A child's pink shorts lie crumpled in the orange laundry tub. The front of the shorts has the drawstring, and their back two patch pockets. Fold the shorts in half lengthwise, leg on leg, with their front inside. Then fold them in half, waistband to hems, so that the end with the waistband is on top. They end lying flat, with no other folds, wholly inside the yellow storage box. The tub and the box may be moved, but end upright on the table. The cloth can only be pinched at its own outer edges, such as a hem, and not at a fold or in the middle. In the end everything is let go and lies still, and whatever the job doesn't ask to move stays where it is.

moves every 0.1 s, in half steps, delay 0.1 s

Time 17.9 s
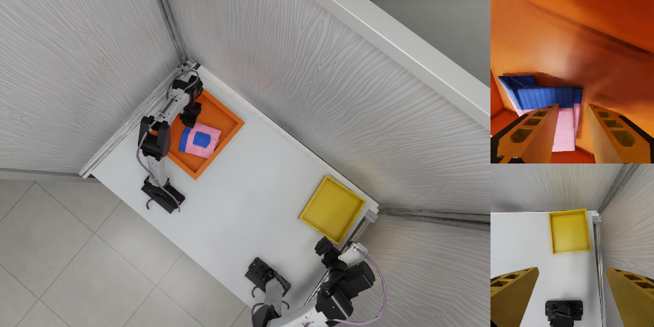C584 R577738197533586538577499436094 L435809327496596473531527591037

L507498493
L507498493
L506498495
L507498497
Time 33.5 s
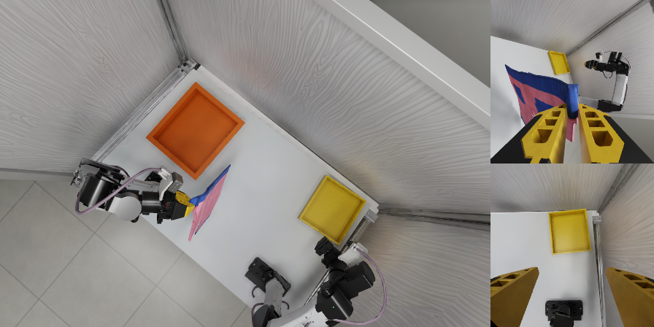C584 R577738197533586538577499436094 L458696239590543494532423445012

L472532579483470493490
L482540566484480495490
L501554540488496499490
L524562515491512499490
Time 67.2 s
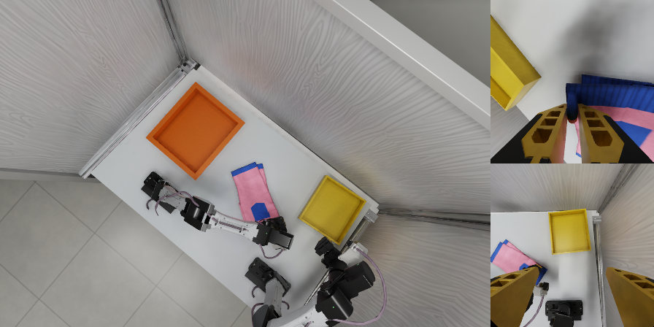C584 R577738197533586538577499436094 L534806212538592512412539474011

L484526501
L486516499
L487512498
L487512498
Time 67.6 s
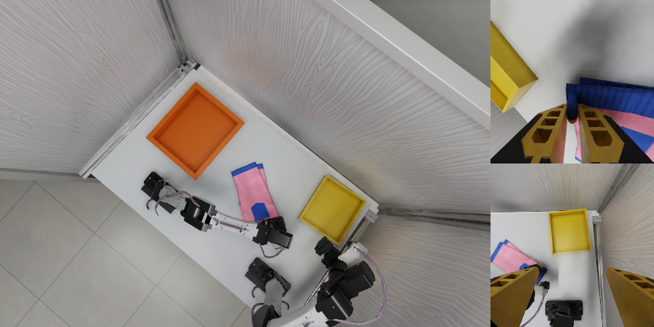C584 R577738197533586538577499436094 L534808213538592512412540474011

L487512498
L490508497
L494500498
L498496496
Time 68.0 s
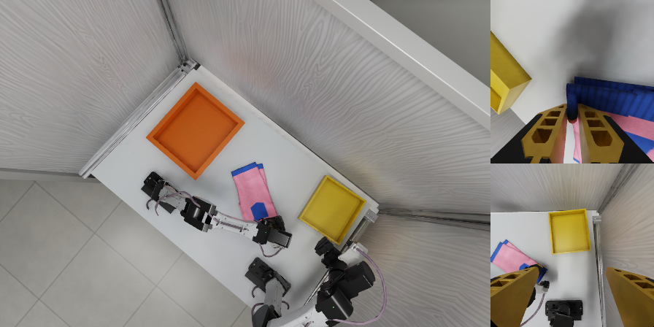C584 R577738197533586538577499436094 L533810213536592513411538474011

L500494497
L501492498
L501492498
L501492498
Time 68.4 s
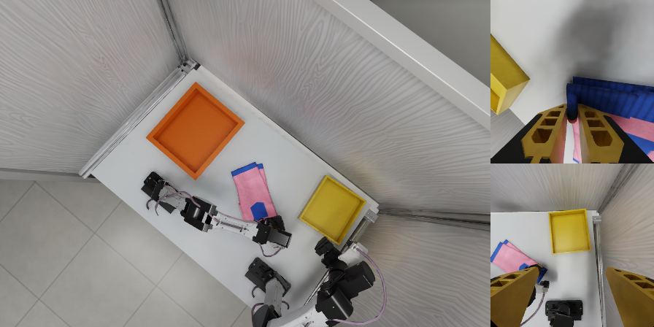C584 R577738197533586538577499436094 L533810213536592513411538474011

L500492500
L500492500
L500492500
L503490500
L503490500
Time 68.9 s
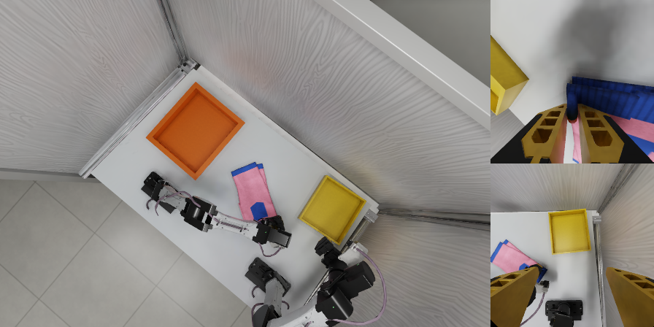C584 R577738197533586538577499436094 L532811213536593513411538474011

L501492498
L501494498
L501496498
hold
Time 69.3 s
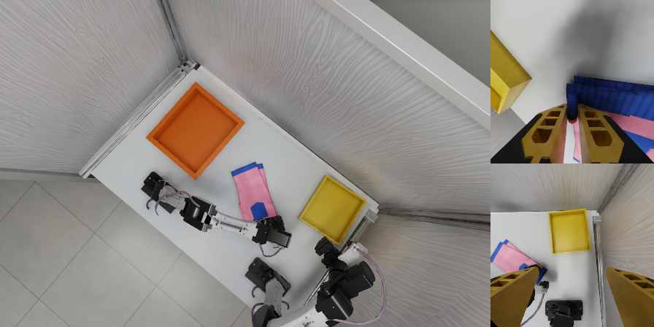C584 R577738197533586538577499436094 L533810213536592513411539474011

hold
hold
hold
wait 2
L500500500498500499519
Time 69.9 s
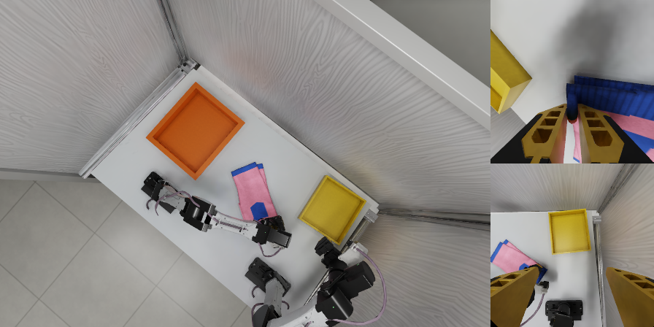C584 R577738197533586538577499436094 L533810213536592513411539474011

L500500500498500499519
L500500500498500499515
hold
hold
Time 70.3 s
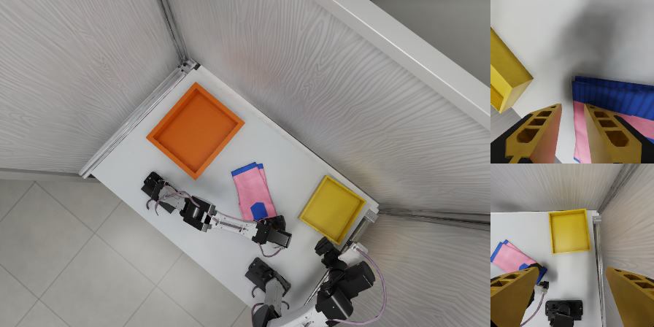C584 R577738197533586538577499436094 L533809213537592512412539474029

hold
L496488499
L495472496
R493512503501504506489 L489444495
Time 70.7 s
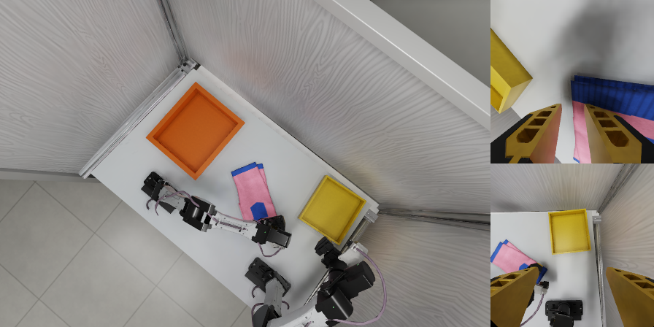C584 R577738197533586538577499436094 L532809213537592513411539474029

R485524507501506508489 L487420491
R485524504500506510494 L499426487499500494500
R474534506502510514477 L500418493495496489500
R466542510503516517477 L488418506494492491500
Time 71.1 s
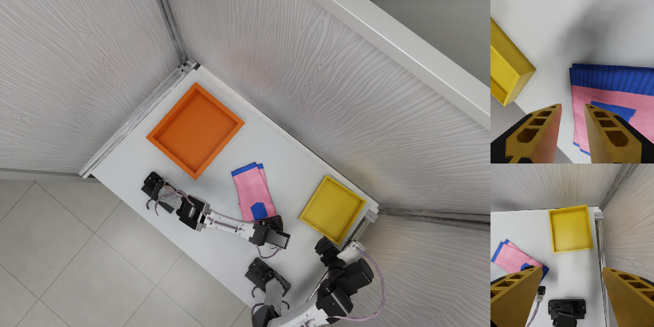C584 R576741198530588537575502434077 L529801214534593513410537475029

R463548510503516520489 L481424513495490494500
R459554509502520521478 L470434528494484495500
R451560509501524523478 L457452538494480498500
R446564510500524524490 L449468547494476501500
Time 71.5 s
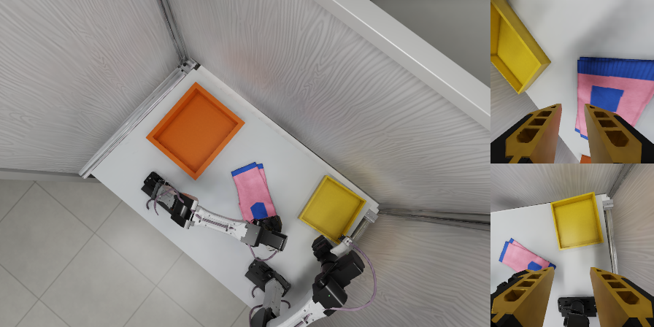C584 R570749200523591535571509430044 L525787215538592512413540471029

R447564508498526523500 L447474556493472503500
R448566507496526522500 L445476559493468503500
R448566504495526521500 L445478559492468501500
R447566501493526520500 L443482558492466501500
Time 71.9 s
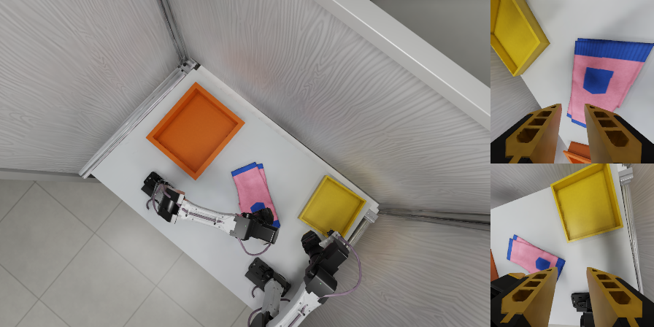C584 R560760203514594532563517424039 L516781223537592514417539460029

R446564500493526517500 L443484558492466501500
R446564500491524516500 L443486555492466501500
R444564499489524515500 L442488557492466501500
R445564497489524515500 L440490558492466501500
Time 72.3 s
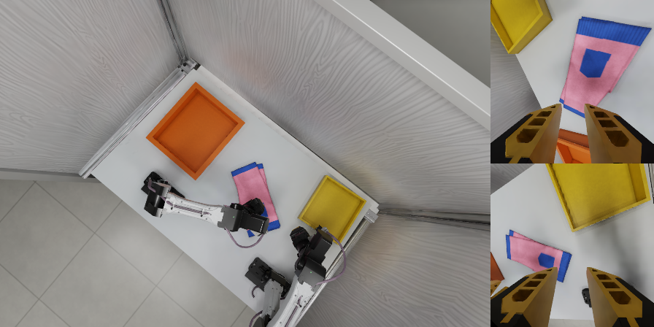C584 R551771204506596526555519418039 L506776232536592516425539447029

R446564496489524512500 L442492557492468501500
R447564491487524511500 L440492555490468500500
R447564488487522511500 L438494554490468500500
R448564487487522508500 L440494553492468501500
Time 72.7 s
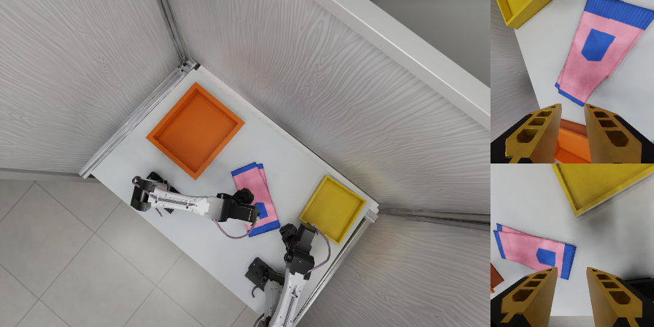C584 R540782204500598520547517414039 L496773241536592518434538435029

R449564482485520507500 L438494554490468503500
R450566481484520505500 L440496555490468503500
R451568479483520503500 L436496557490468500500
R456562478482520501500 L437496556490468500500
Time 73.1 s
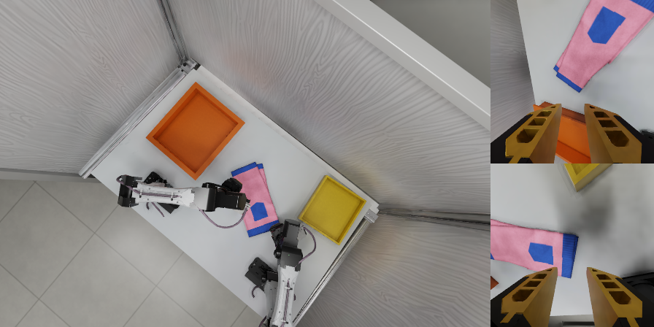C584 R531792202497599514542514410039 L485769251535592520446537424029

R462556477483518500500 L436496555489468502500
R468552479484516498500 L438498554489468502500
R483536483490514497500 L437502553489468502500
R496522485491510496500 L437502553489470502500
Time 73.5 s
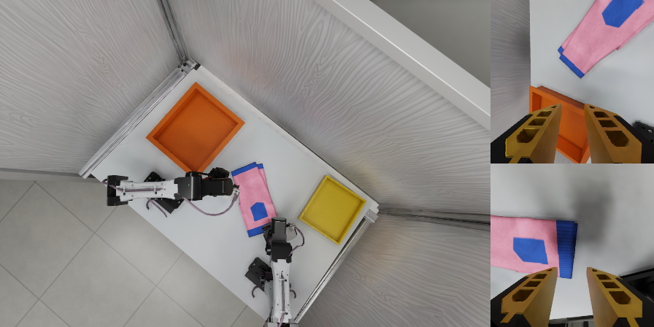C584 R523799200495600506537508407039 L474766261534591522461535415029

R504512491496508495500 L437502553489470502500
R505510494496504495500 L461506533490480503500
R505510494496502495500 L466510527492484504500
R504510491496502495500 L467514525491486506500
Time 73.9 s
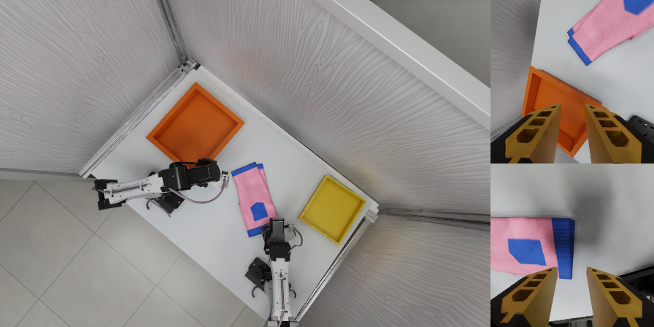C584 R523801200495600505533507406039 L465764269533591524475533409029

R505508494 L463512530491486506500
R504504495 L470510525492488504500
L477510518494492505500
L481514513494496505500
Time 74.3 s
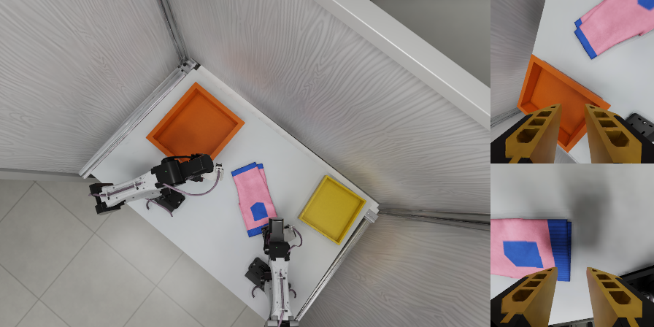C584 R523801199497600504533505406039 L459764274532591525484531406029

L485514511494496505500
L486514509494496505500
L487512511495496506500
L487512511495496506500
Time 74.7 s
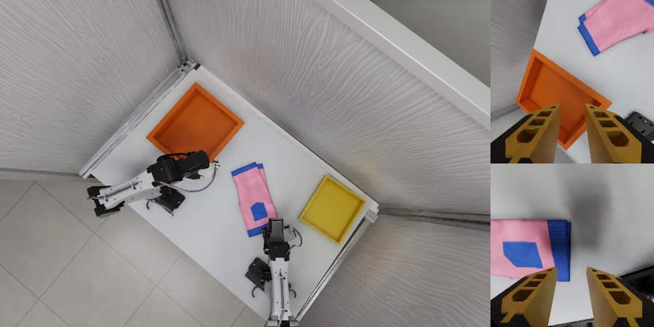C584 R523801199498600504533505406039 L456764276532591526488531406029

L486514509493496507500
L490514507493498507500
L493514503495500506500
L498514499495502506500
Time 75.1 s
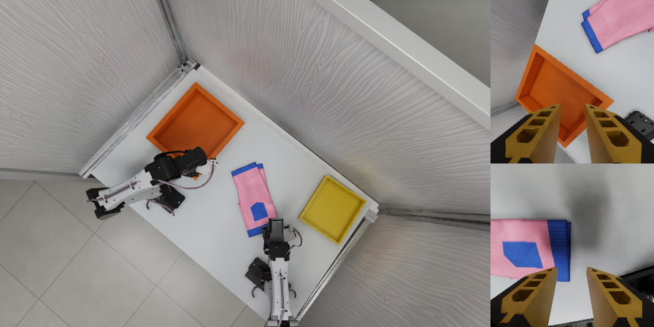C584 R523801199498600504533505406039 L454763278531591526491530405029

L500514497495502506500
L501514498495502506500
L501514498495502506500
L500512500495502506500
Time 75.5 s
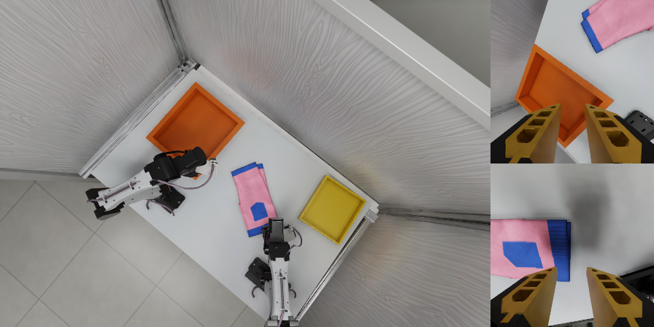C584 R523801199498600504533505406039 L454764278531591526490530405029

L500510500495500506500
L502506501
hold
hold
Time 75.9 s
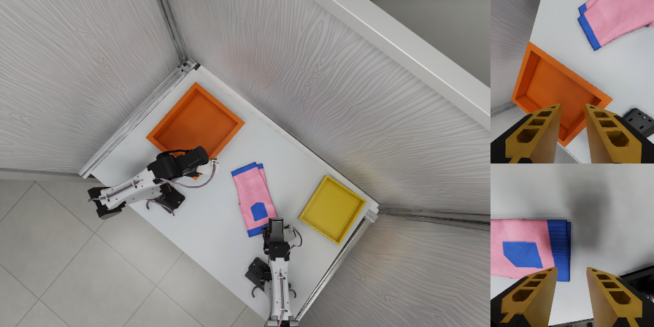C584 R523801199498600504533505406039 L454766277528593523488527405029

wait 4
L502496501
L502496501
L502496501
L502496501
R497510508503498502500 L502496501
R494520515508498503500 L502496501
R493532517506500505500 L502496501
R491536513504500505500 L502496501
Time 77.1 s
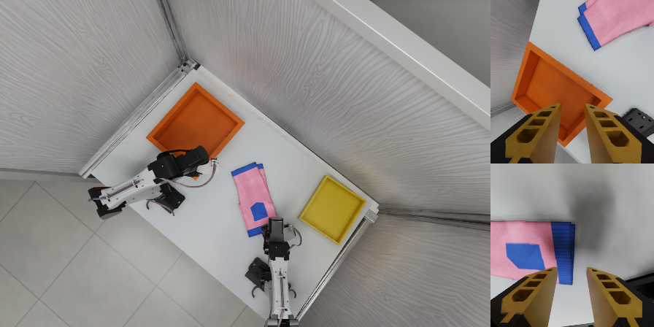C584 R523804201498600508533508406039 L454766277528593523488527404029

R491530506 L502496501
R493524503
R494520501
R494520501
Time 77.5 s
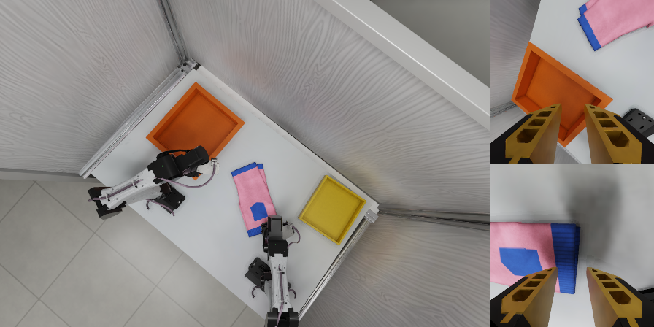C584 R523809202497600509533509406039 L454765277528593523489527405029

R496514499
R496512499
R494514501
R494518501
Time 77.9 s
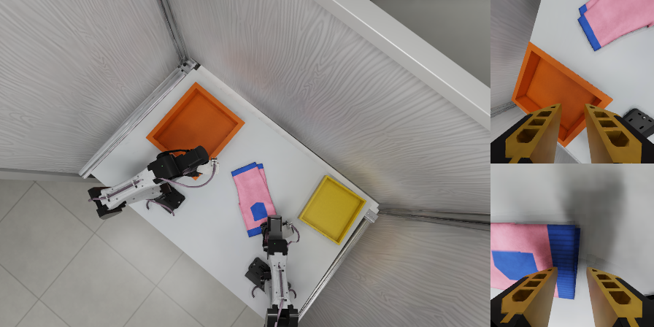C584 R523811202497600509533509406039 L454765277528593523489527405029

R496516499
R496510499
R496504499
R497502500
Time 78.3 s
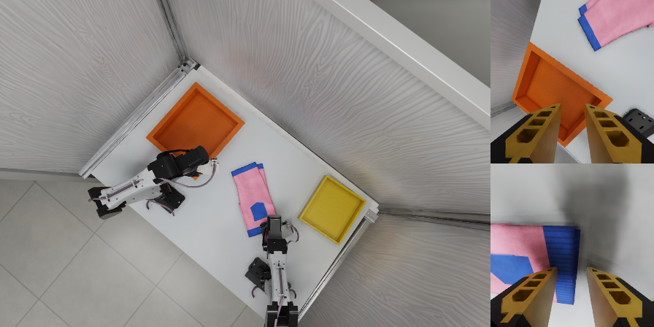C584 R523813202497600509533509406039 L454765277528593523489527405029

R497502500
R497502500
R497502500
hold
hold
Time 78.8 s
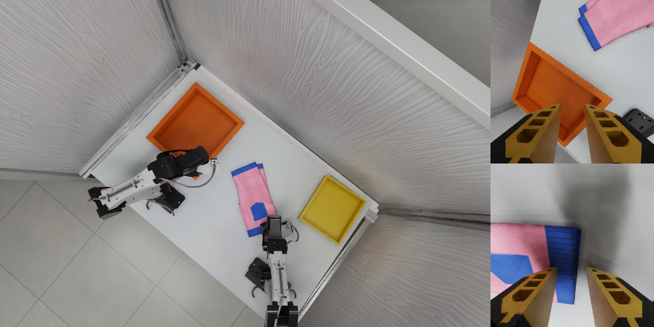C584 R522813202496600509533510406039 L454765277528593523489527405029

hold
hold
hold
R498502499500500500460
